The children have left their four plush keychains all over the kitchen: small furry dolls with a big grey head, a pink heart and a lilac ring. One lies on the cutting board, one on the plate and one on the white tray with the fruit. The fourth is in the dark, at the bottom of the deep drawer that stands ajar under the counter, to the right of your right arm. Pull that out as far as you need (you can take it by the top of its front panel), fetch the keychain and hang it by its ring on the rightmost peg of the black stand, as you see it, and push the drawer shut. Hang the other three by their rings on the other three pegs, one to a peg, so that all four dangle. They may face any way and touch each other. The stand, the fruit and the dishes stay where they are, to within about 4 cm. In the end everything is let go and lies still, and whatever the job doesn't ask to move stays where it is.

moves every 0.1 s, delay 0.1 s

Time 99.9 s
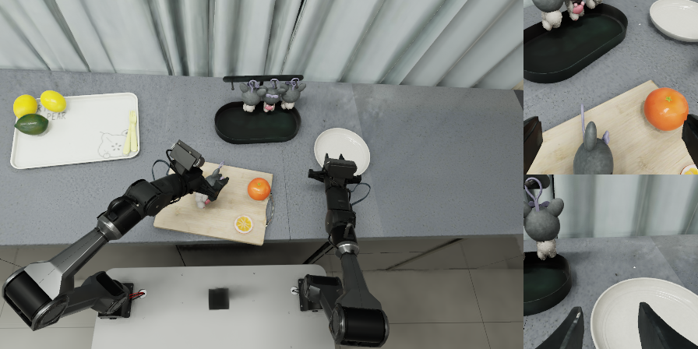C564 R577710367510523597599494491030 L489705348552560561579494439094

L493552496479486521500
L503549506483487519500
L509549510486489518500
L513543509489493513500
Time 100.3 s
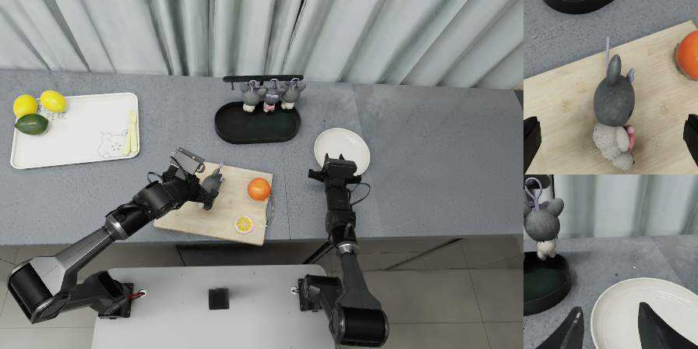C564 R577710367510523597599494491030 L483715344528579555588503452095

L513537506491495510500
L513531504493498506500
L512527502494499504500
L512525501494500503500
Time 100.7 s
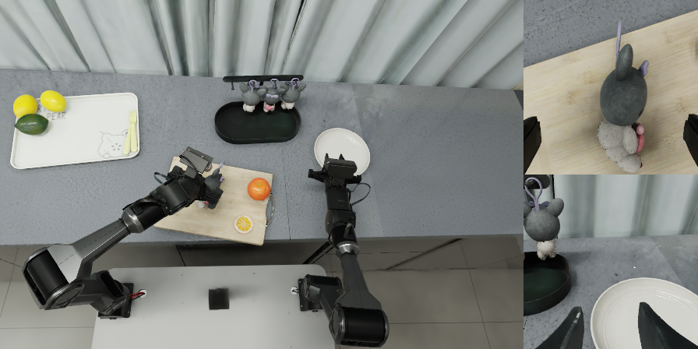C564 R577710367510523597599494491030 L483719346518583553590508457095

L512524501494500503500
L512524501494501503500
L512524501494501503500
L511524501494501503500
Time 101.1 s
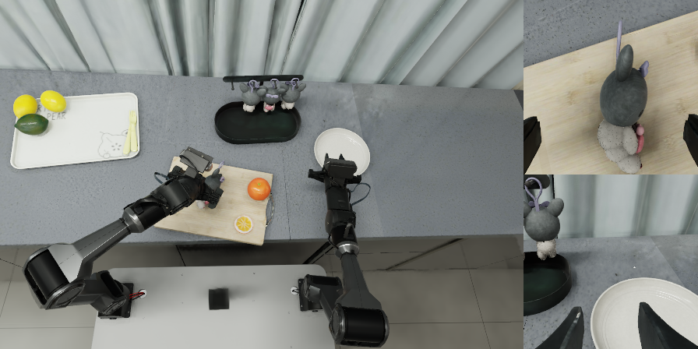C564 R577710367510523597599494491030 L483719346518583553590508457095

L511525501494500503500
L511525501494500503500
L511525501494500503500
L511525501494501503500
L511524501494501503500
L510521500495501502500
L510518500496501502500
L509518500496500501500
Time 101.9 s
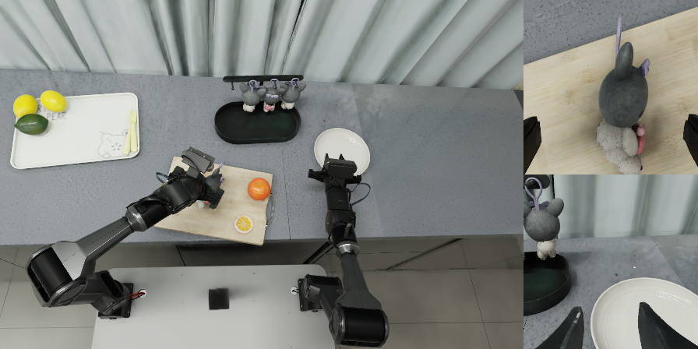C564 R577710367510523597599494491030 L483721346517584552590509457095

L509518500496501502500
L509518500496500502500
L509518500496501502500
L509518501496501502500
L508517501496501502500
L508518501496501502500
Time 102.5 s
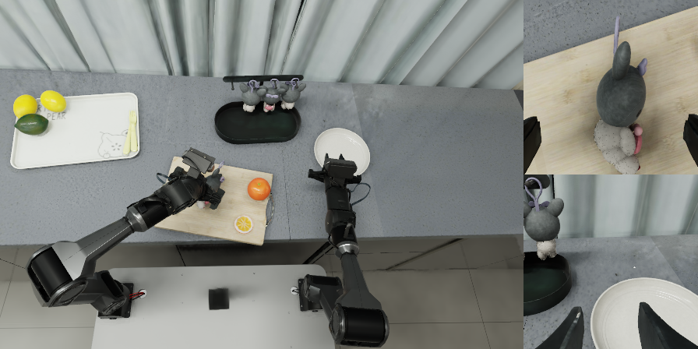C564 R577710367510523597599494491030 L484721346517584552590508457095

L508517501496500502500
L508517501496500502500
L508517501496500502500
L508517501496501502500
L509520502496501502500
L510522504496501502500
L509522504496500502500
L510523505496500502500
L510524505497500501500
L510524506497500501500
